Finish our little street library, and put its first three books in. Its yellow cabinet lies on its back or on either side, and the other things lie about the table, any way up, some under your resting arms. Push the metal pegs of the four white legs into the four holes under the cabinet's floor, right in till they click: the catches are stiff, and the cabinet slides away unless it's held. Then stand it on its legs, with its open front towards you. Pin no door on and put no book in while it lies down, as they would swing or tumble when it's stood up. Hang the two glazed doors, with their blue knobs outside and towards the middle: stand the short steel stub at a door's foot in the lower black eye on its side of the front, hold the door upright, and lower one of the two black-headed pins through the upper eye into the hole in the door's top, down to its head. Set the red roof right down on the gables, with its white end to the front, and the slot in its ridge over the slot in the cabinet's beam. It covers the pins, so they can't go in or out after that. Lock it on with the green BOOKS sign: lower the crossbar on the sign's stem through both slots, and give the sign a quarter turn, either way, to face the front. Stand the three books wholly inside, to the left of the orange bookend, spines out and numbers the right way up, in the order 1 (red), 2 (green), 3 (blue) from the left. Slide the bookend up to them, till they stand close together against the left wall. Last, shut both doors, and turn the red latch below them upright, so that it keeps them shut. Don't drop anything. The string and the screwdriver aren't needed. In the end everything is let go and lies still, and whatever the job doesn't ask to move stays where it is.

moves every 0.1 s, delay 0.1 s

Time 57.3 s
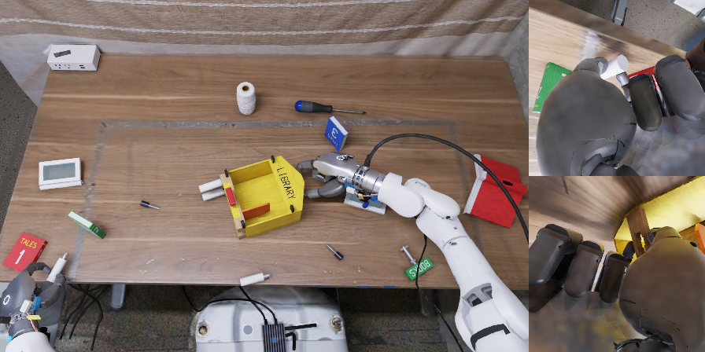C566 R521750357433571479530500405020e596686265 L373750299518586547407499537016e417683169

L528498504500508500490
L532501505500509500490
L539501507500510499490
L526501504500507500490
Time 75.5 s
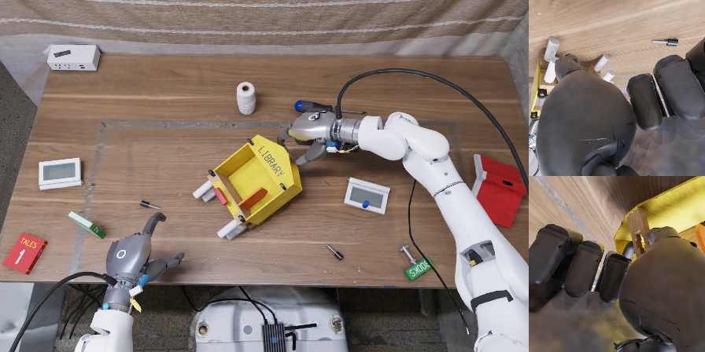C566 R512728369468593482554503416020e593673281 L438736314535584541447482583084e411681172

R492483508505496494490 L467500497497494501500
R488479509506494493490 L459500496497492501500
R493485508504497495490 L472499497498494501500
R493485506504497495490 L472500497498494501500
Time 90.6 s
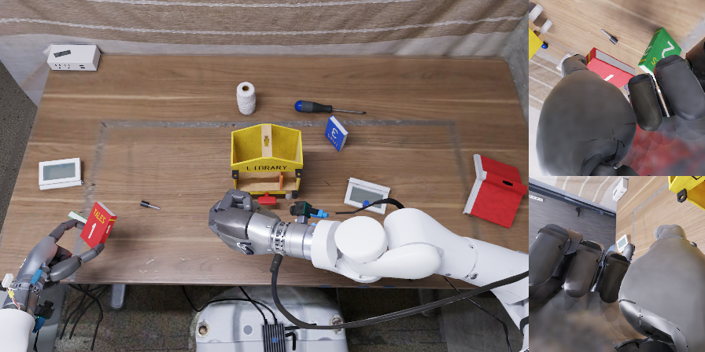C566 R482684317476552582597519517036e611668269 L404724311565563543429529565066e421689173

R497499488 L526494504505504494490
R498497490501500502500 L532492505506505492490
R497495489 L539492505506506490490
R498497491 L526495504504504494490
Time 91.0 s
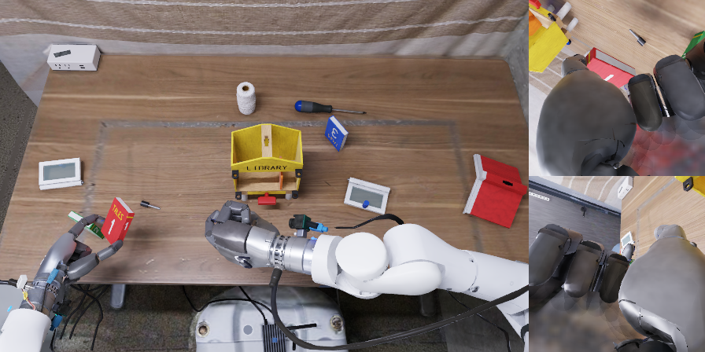C566 R481683313474550583596521517036e611670267 L415721313574553543437531571066e424691173

R499498496 L526495503504503494490
L532492504505504491490
L540490505506506490490
L527493504504504494490
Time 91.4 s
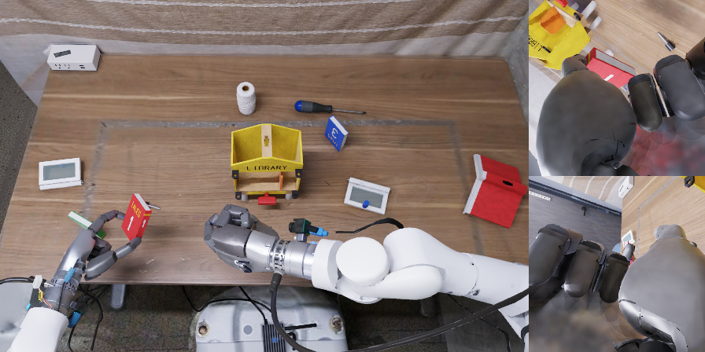C566 R481683312474550582596522517036e611670266 L427719314581542541444532576066e428692174

L526492503504504493490
L531489504505504492490
L538487505506505491490
L527491504504504493490
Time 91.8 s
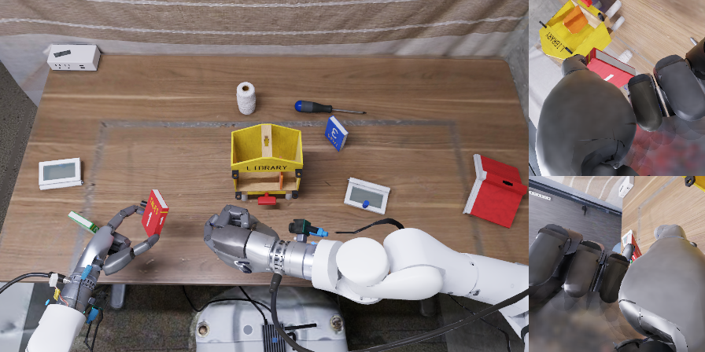C566 R481683312474550582596522517036e611670266 L438716316586532539451533581066e431694176

L526490504504504493490
L531488504505504492490
L539485504506506490490
L526489503504504493490
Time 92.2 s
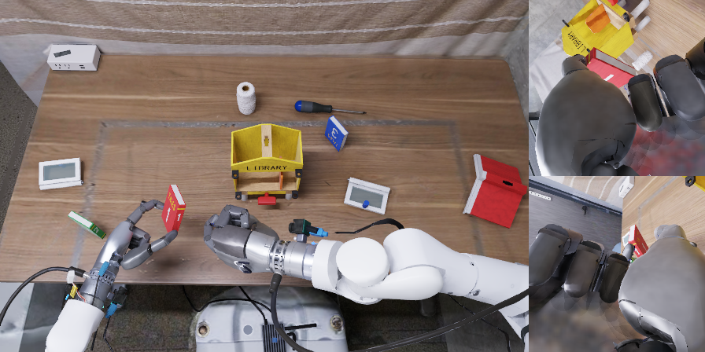C566 R481683312474550582596522517036e611670266 L449712317591520535460532586066e434697178

L526489504504504494490e513507507
L531487504506504492490e516508509
L536485504506505491490
L525490503504504493490
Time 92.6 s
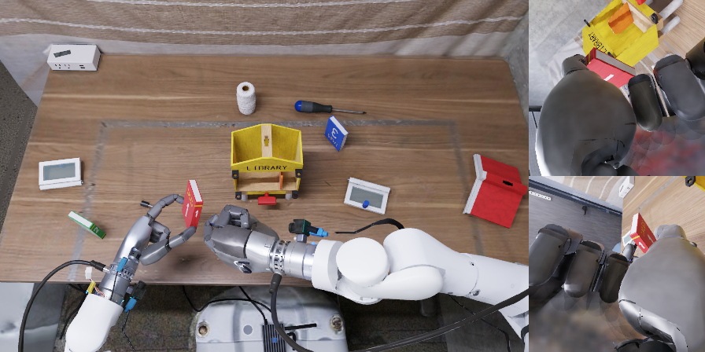C566 R481683312474550582596522517036e611670266 L460708319595510531467530590066e438699180

L521490503504503495490
L519491503503502495490
Re500504496 L519491503503502495490
Re500504496 L515492503503502496490
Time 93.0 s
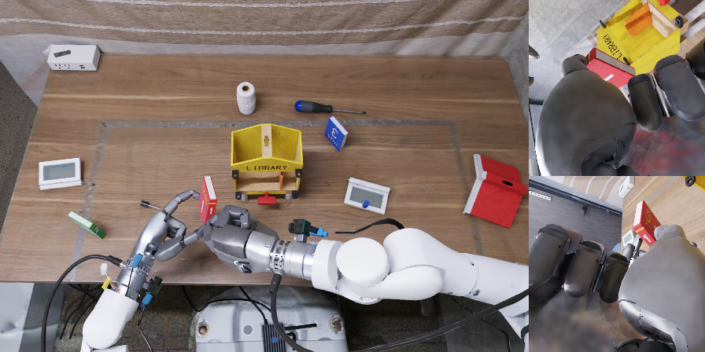C566 R481683312474550583596522517036e611670266 L467706320596502528472529592066e441701183

L513492502503502497490
L510493502502502497490
L508494501502501497490
L508495501
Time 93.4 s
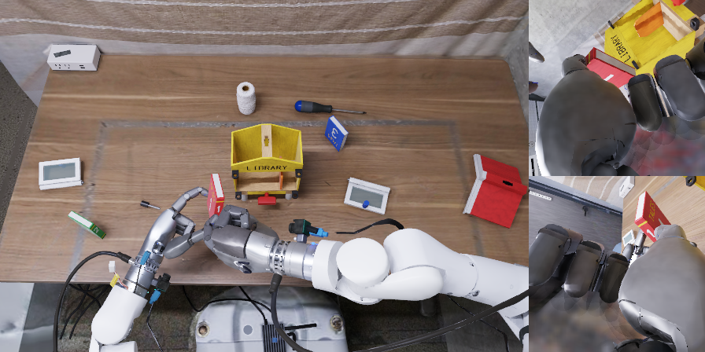C566 R481683312474550582596522517036e611671266 L470705320596499526475527593066e442702184

L509495501502501498490
L509494501502502498490
L507494501
L504495501
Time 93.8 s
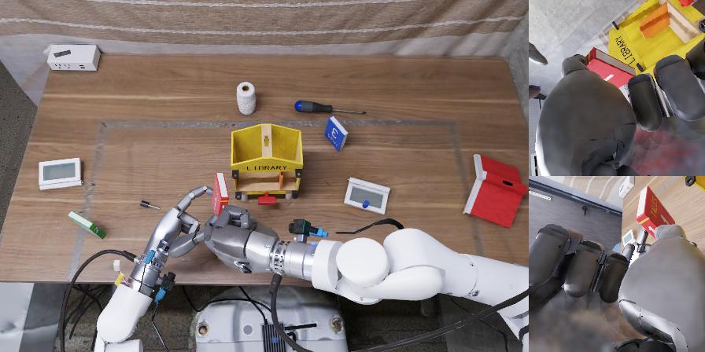C566 R481683312474550582596522517036e611671266 L473704321597497525477527594066e443702185

L502496501
L501497501
L501497500
L502497500
L501497500
L501498500
hold
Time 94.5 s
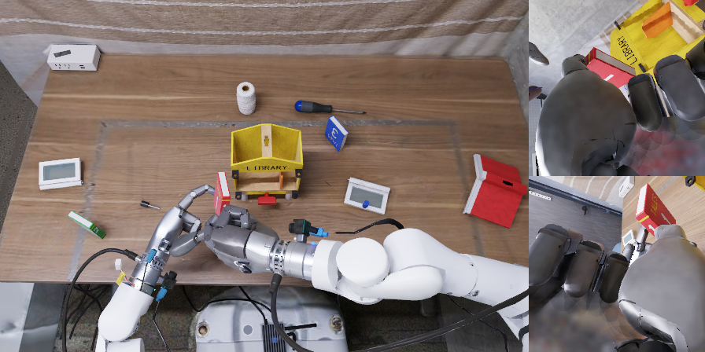C566 R481683312474550582596522517036e611671266 L473703321597496525477526594066e443702185

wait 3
R498505509500500501500
R496509516
R496511516499501501500
R496508509
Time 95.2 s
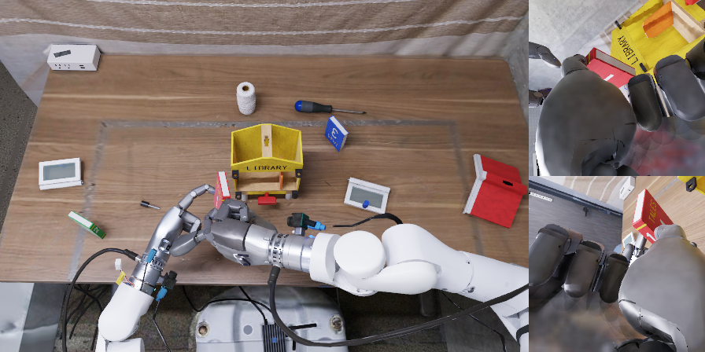C566 R480685317474549583596522517036e610672266 L473703321597496525477526594066e443702185

R496506507
R496505507
R497505507
R498505506
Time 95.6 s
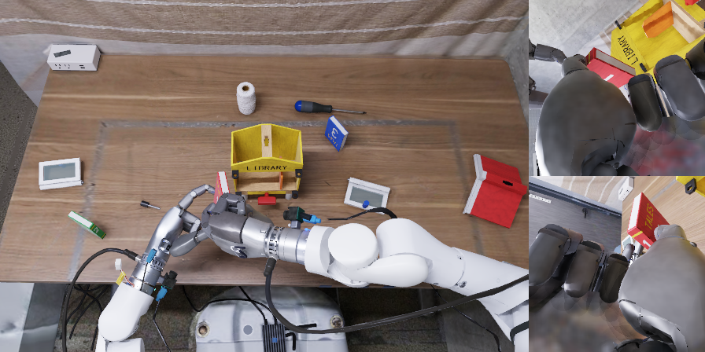C566 R478687320474550583596523516036e608674266 L473703321597496525477526594066e443702185

R498504505499500501500
R498503505
R497504506
R498503504
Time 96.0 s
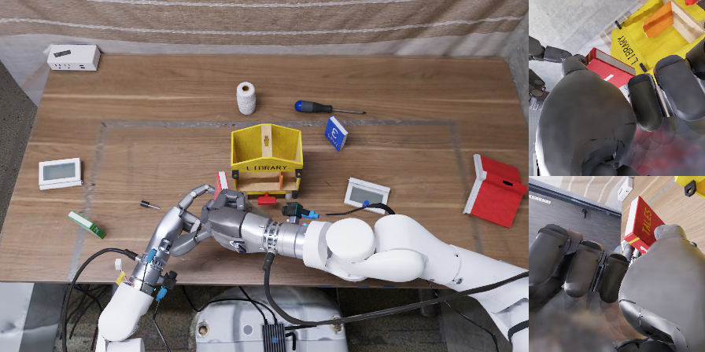C566 R478689322474550582596524516036e608674267 L473703321597496525477526594066e443702185

R499502502
R499500500
hold
hold
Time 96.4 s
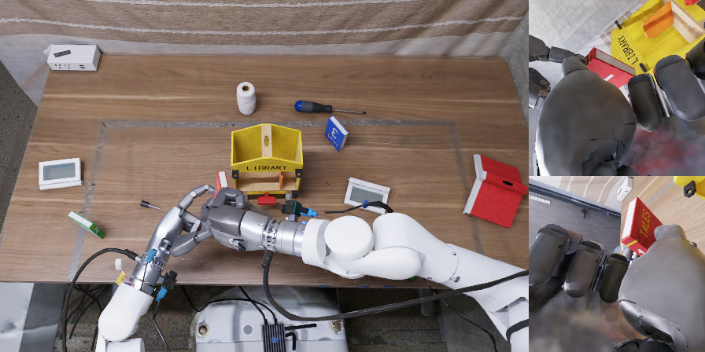C566 R478689323474551582596524516036e607675267 L473703321597496525477526594066e443702185

hold
R499499500500500500462
R500499500500500500462
R500500500500500500490
R500500500500500500489
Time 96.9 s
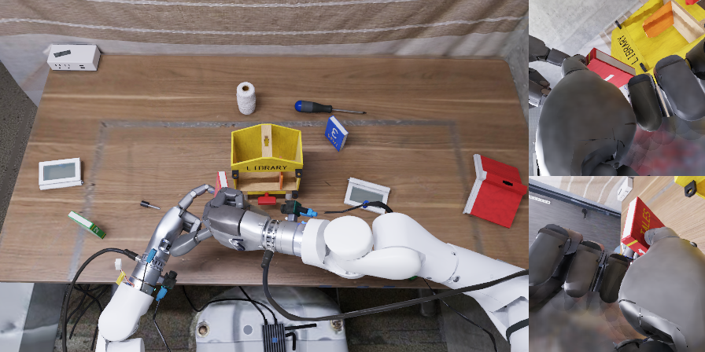C566 R477689323474550582596524516013e607675267 L473703321597496525477526594066e443702185

R500500500500500500489
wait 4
L500500500500500499522
L500500500500500499522
L500500500500500500519
hold
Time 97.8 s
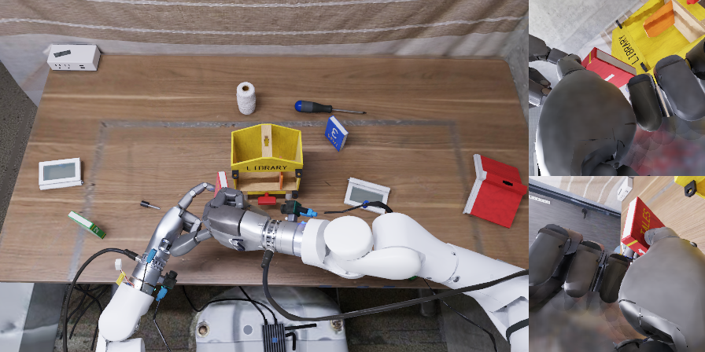C566 R477689323474550582596524516013e607675267 L473703321597496525477526594081e443702185

hold
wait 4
L485502497499499501500
L470503495
L475504496
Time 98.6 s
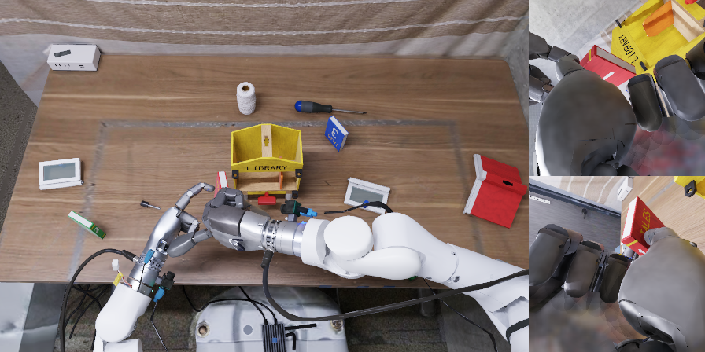C566 R477689323474550582596524516013e607675267 L468703320597495525477527594082e442702185

L474508498499496504500
L470510497498495506500
L469509497498495506500
R501503501501501499490 L468510498498494507500
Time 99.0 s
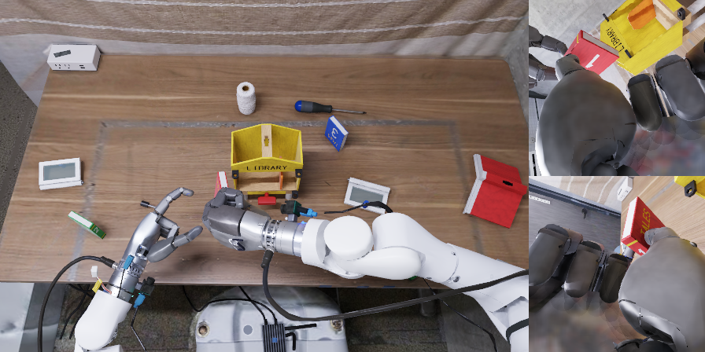C566 R477689323474550582596524516013e607675267 L458706319595502530471527592082e439700182

R501507502 L466513499497493509500
R501509500502501499490 L463515499497492510500
R500506499 L476508499498495506500
R501512497502502498490 L476507499498495506500
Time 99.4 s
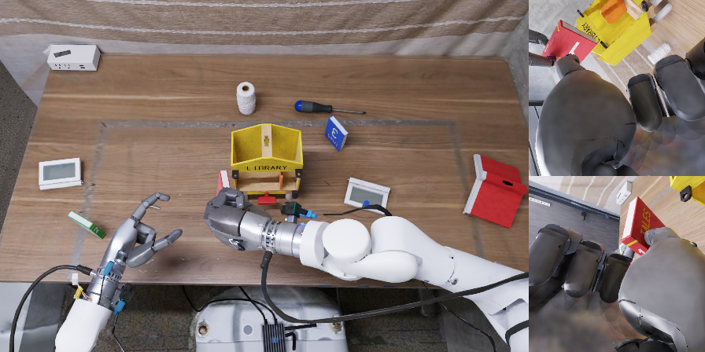C566 R478692324476549584596522515013e607676265 L446711318592513538460527588082e437698180

R503518497504504496490 L470510499498493508500
R502524493504504496490 L463512499497492510500
R500516492 L477508499498495506500
R501520491502502497490 L476505499498494507500
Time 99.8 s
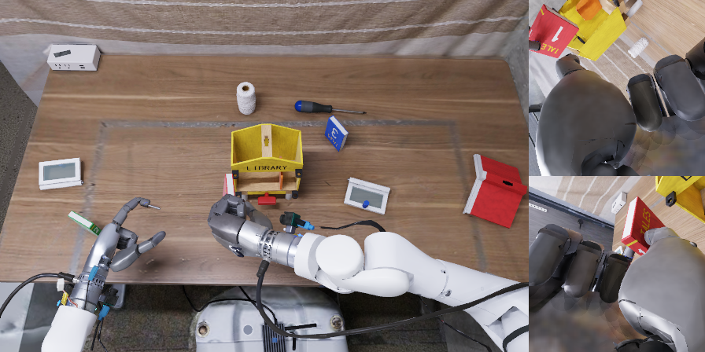C566 R480699323483545588598517511013e606680262 L436714318586524545450525583082e435697178

R504524493506503496490 L469506499497493509500
R503533487505503495490 L462507499497492510500
R502533490504503495490 L462507499497492510500
R502530497505503495490 L462506499497491510500
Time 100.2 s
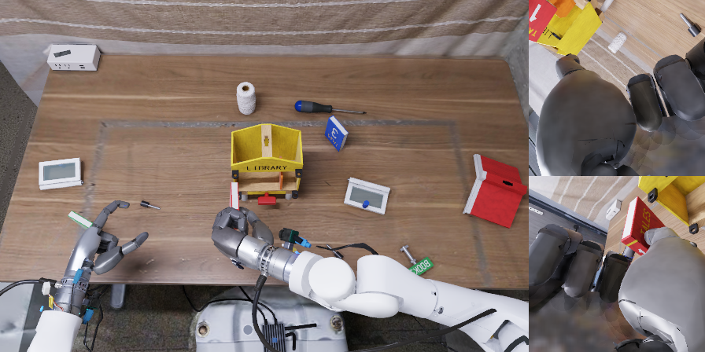C566 R482708323490536593599509507013e606684257 L423718317578536552439522576082e434696176

R503529502505502495490 L463505499497491510500
R503527507504501495490 L465508499497492510500
R502522513503501496490 L465511499497492510500
R502518517503501497490 L465512499497492509500
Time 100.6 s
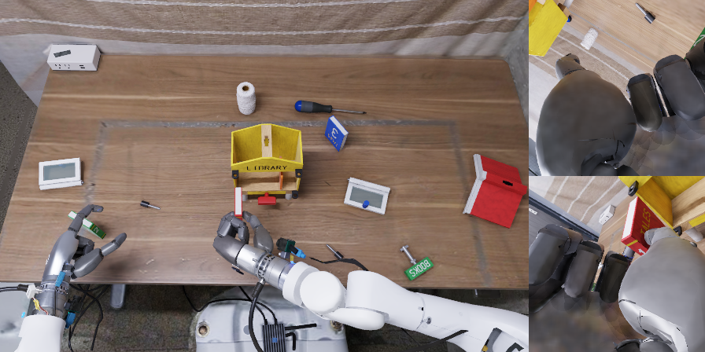C566 R483717326495529596600503505013e604687255 L409721317565549558428516567082e433695175

R502513514503501498490 L466516499497492509500
R502509510 L467518499497493509500e502503505
R500507508501500499490 L468519500497493508500
R500503506 L478511500499495505500
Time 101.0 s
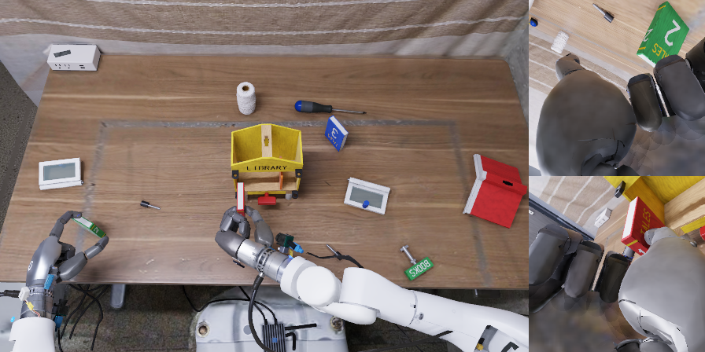C566 R484721331496526596600501504013e603688255 L396728316552560561420509559082e432695176

R500501503 L479513501499495505500
L477517501498494506500
L478519502498494506500
L485514502499496504500
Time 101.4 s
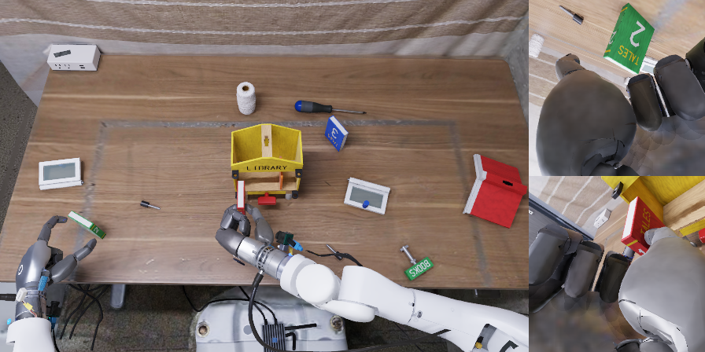C566 R484721332496526596600500504013e603688255 L387734316542565563415504553082e432696178

L489512503499497503500
L491511504499498503500
L493510504499498503500
L494508503
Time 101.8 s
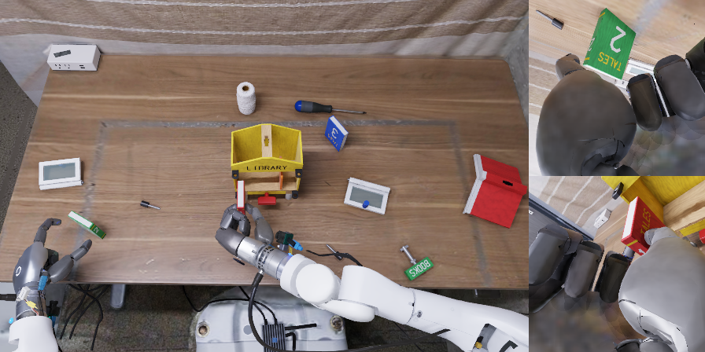C566 R484721332496526597600500504013e603688255 L383738316537568564413501549082e432697180

L495506503499499501500
L496505502
L498505503500499501500
L500506504
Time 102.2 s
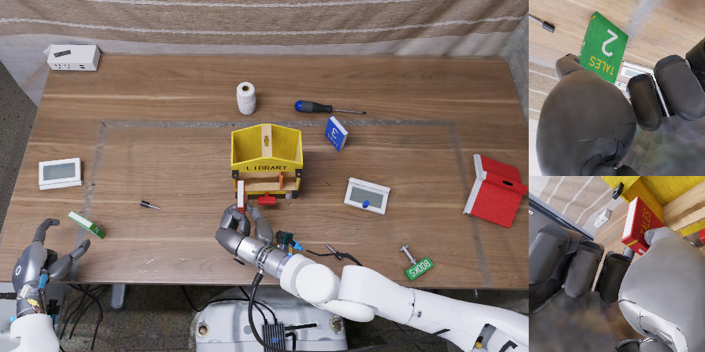C566 R484721332496526597600500504013e603688255 L381741317535569563412500548082e431698181

L501506505
L501504503
L500501501
L500500501
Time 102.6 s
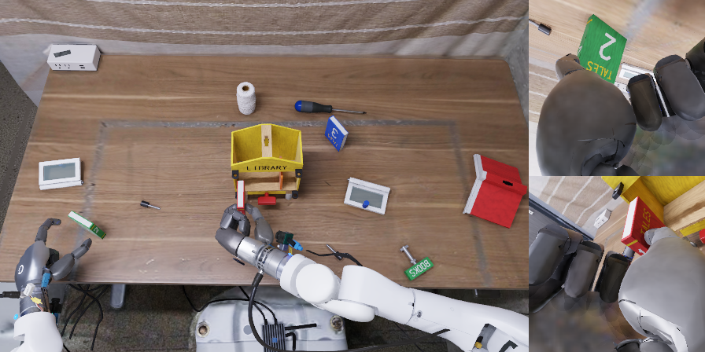C566 R484721332496526597600500504013e603687256 L381742318535569564412500548082e431699182

hold
R500501510
R500501520
R502499518
R502497517502500500490
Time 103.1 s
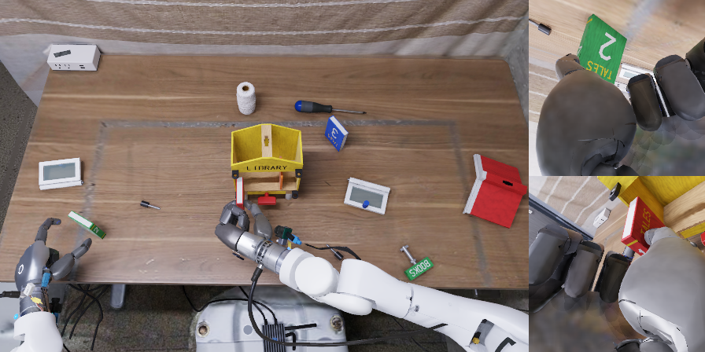C566 R484722336496526596600500504013e602687257 L381742318535569564412500548082e431699182

R501499515
R502499517
R502498513
R501498510
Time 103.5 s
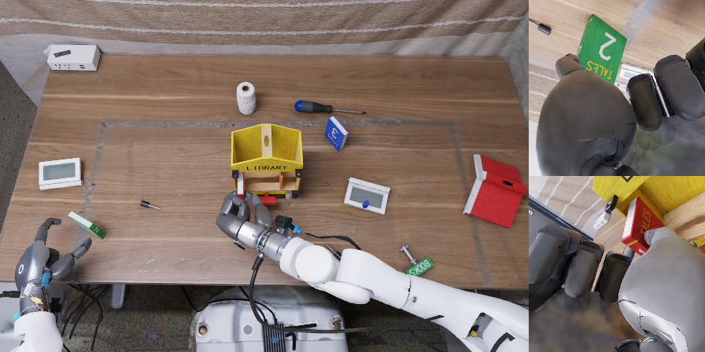C566 R483722341495525597600500505013e601686259 L381742318535569564412500548082e431699182

R501500509
R501500510
R502500510501500501490
R501499509
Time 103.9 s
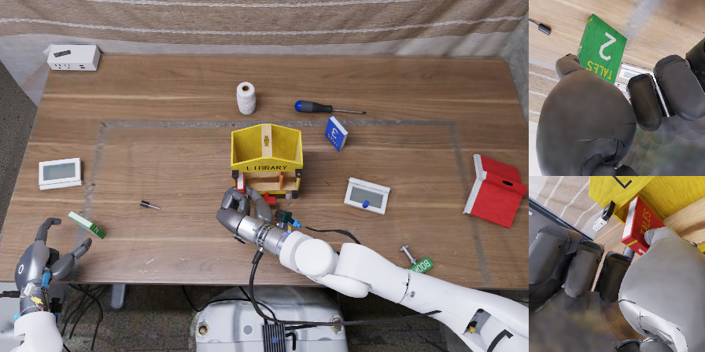C566 R483722344495525597600501505013e601686261 L381742318535569564412500548082e431699182

R502501506
R502501505
R501500503
R501500502
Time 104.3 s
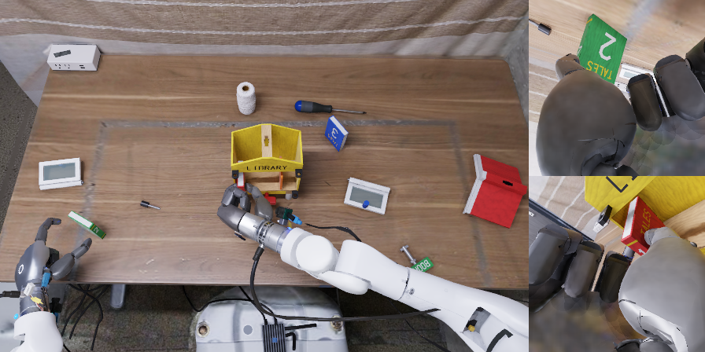C566 R484723346495525597600501505013e600686261 L381742318535569564412500548082e431699182

hold
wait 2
R500499501500500500524
R500499501500500500524
R501499501500500500517
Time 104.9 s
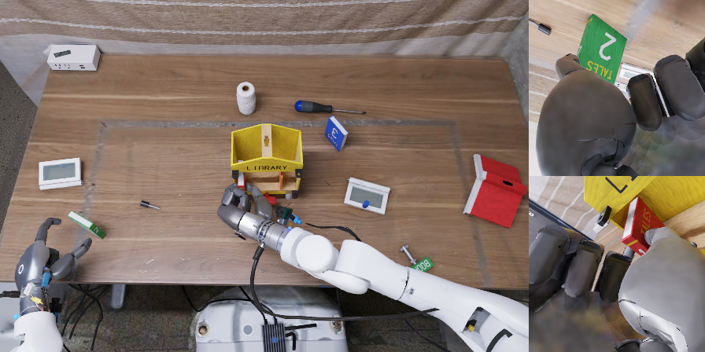C566 R483723346495525597600501505029e600686261 L381742318535569564412500548082e431699182

hold
hold
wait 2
R500500493
R500500488
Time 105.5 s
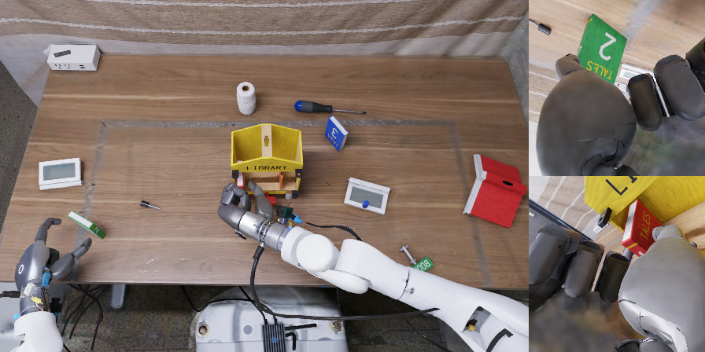C566 R484722346495524597600501505031e601686260 L381742318535569564412500548082e431699182

R499501485
R499503487
R499503489
R500502490
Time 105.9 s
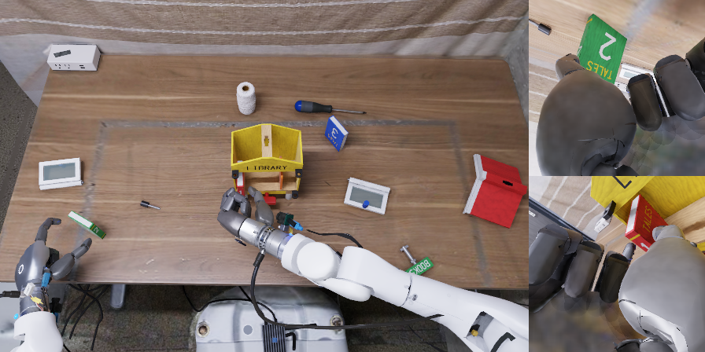C566 R484722342495524597600501505031e602686259 L381742318535569564412500548082e431699182

R499502490
R499502490
R499502491
R500502494
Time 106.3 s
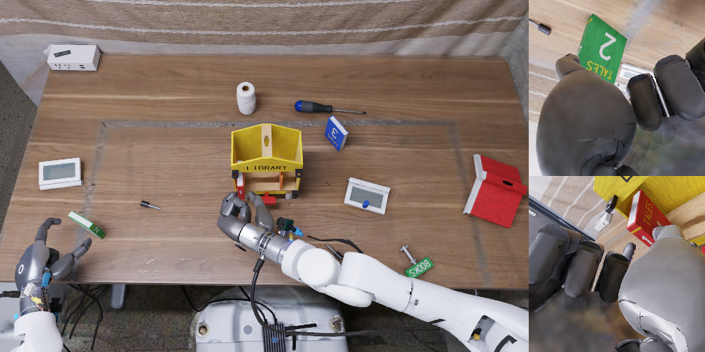C566 R484722339495524597600501505031e602687258 L381742318535569564412500548082e431699182

R500502496
R500502497
R499502498
R499502498
R499501498
hold
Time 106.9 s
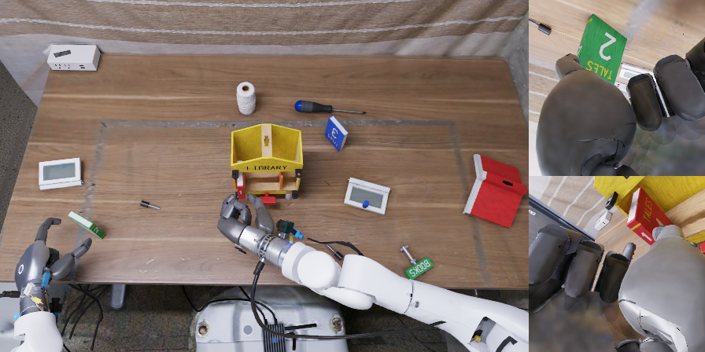C566 R484723338495525597600501505031e601688257 L381742318535569564412500548082e431699182

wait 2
R495508500500505500500
R490516501500509500500
R485524498499510500500
R486525499499510500500
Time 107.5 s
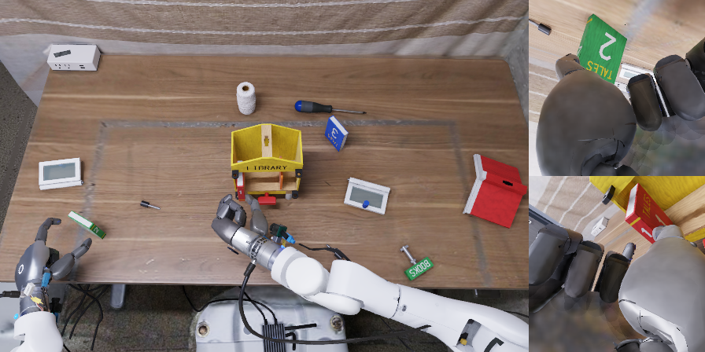C566 R481726339505523597600501495031e596692257 L381742318535569564412500548082e431699182

R490518501499507500500
R495512504499504500500
R500505512
R501502517
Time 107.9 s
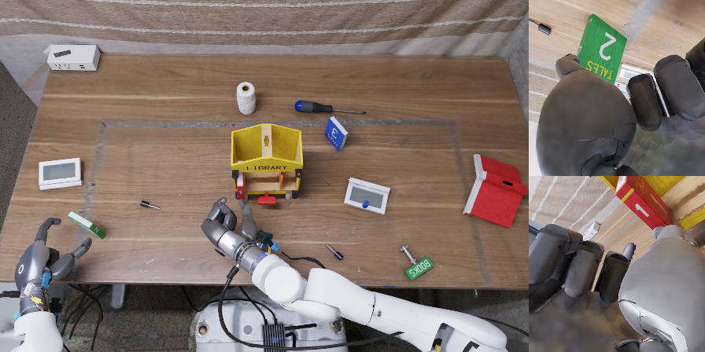C566 R478732339511525596599501488031e589696256 L381742318535569564412500548082e431699182

R502498515
R502497514
R500498513
R501498514
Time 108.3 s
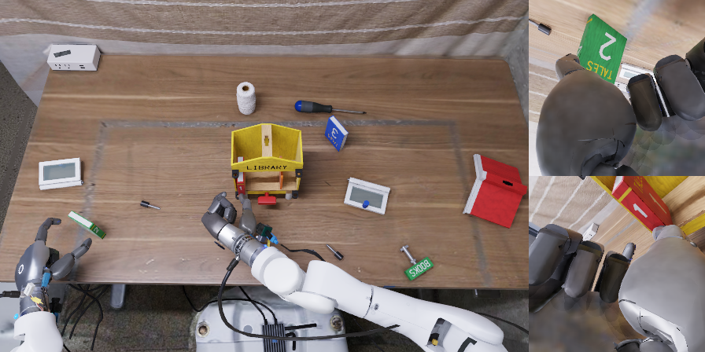C566 R478732344511525596599501488031e587696258 L381742318535569564412500548082e431699182

R502498512
R502498510
R501498510
R501498511
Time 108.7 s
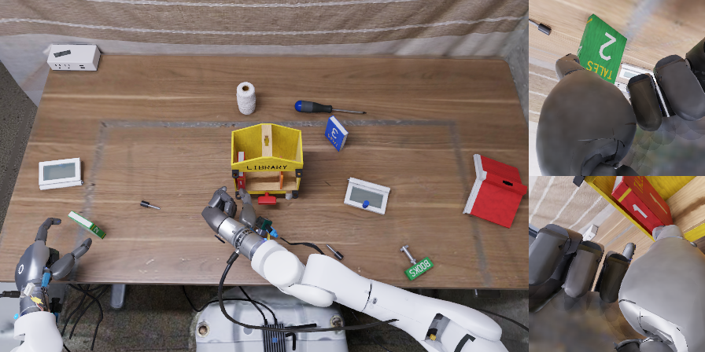C566 R478732347511525596599501488031e587695259 L381742318535569564412500548082e431699182

R501498510
R502498507
R501498504
R501499503
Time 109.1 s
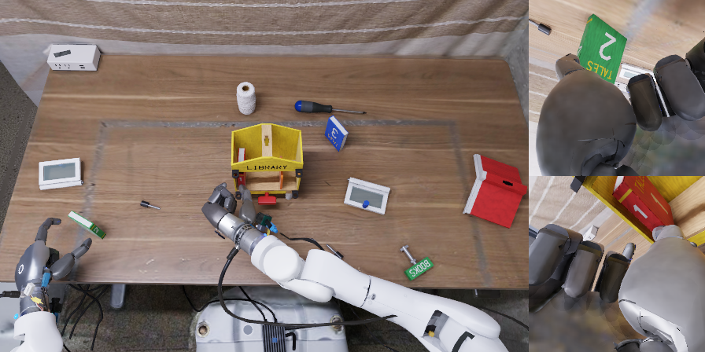C566 R478732349512525596599501488031e586695260 L381742318535569564412500548082e431699182

R501499503
R501499503
R501498503
R501498502
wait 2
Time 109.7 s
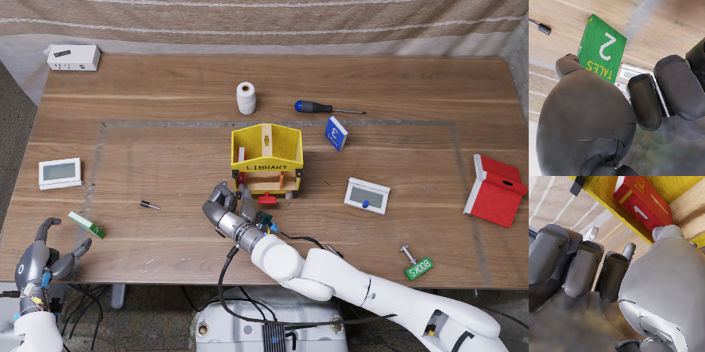C566 R478732350512524596599501488031e586695260 L381742318535569564412500548082e431698182

hold
R502499487 L503500493498504508460
R503498473499501500500 L506499486496508515460
R510495468498502502500 L509499482495509517475
R516491470497503505500 L509500481495510517494
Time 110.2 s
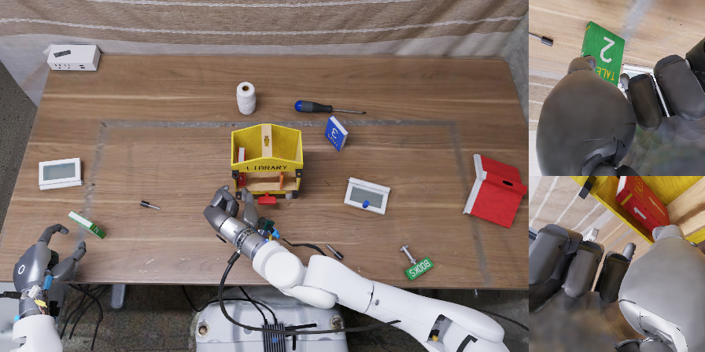C566 R480730343513525596599503486031e590695257 L383742315527577558417488555039e429695178

R525484482497505506500 L509501483496509514500
R528480489497506507500 L507501485496508513500
R528479494498507506500 L506501487497506511500
R529479495498507506500 L506499488497506510500
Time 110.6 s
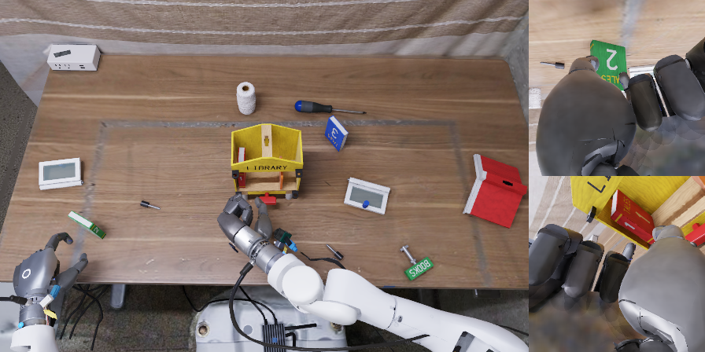C566 R491723338519531593597510477031e598694251 L385742309517584551428476565035e426690172

R530478496497506507500 L506500487497506510500
R532477497497507507500 L506499488497507511500
R522484499499505504500 L504500491498504507500
R521485498499504504500 L503500493498504507500
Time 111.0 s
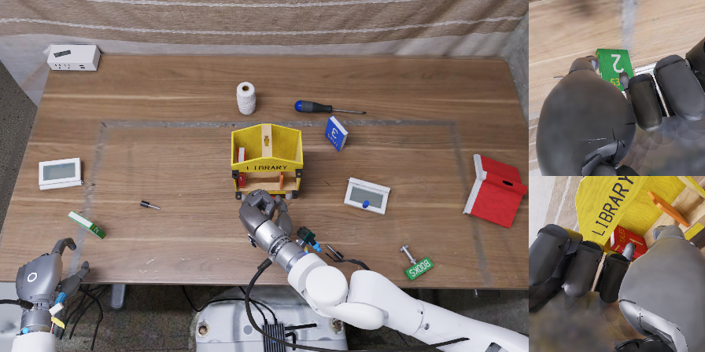C566 R502715337524536590593517469031e606690246 L388742305510588546437470571035e424686168

R526484496497506506500 L504500492497505509500
R533478497498507507500 L506499491497506510500
R521485498499504504500 L505499494498504507500
R523488498499505504500 L505500496498505507500
